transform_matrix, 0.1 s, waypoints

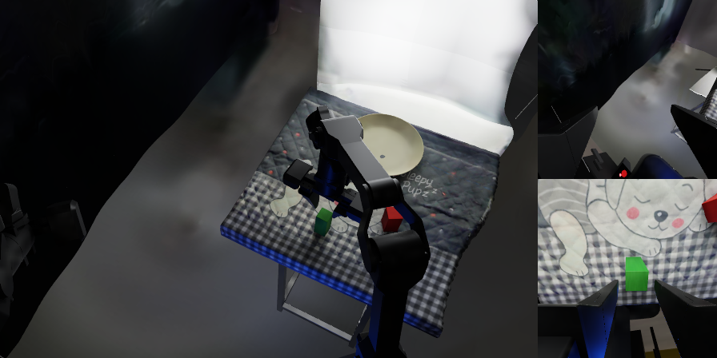R 344 -275 93, -2 0 -100, -76 -65 1, 41. L 350 248 299, 78 -1 -63, -2 -100 0, 86. Camera -123 -13 959, 55 -16 -82, -28 -96 0
right matrix: 0.652 -0.758 -0.017 0.344 -0.758 -0.652 0.004 -0.275 -0.014 0.010 -1.000 0.093; gripper: 0.041
left matrix: 0.627 -0.016 0.779 0.350 -0.013 -1.000 -0.010 0.248 0.779 -0.004 -0.627 0.299; gripper: 0.086

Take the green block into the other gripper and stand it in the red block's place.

right matrix: 0.637 -0.770 -0.022 0.345 -0.770 -0.638 0.004 -0.275 -0.017 0.014 -1.000 0.078; gripper: 0.049
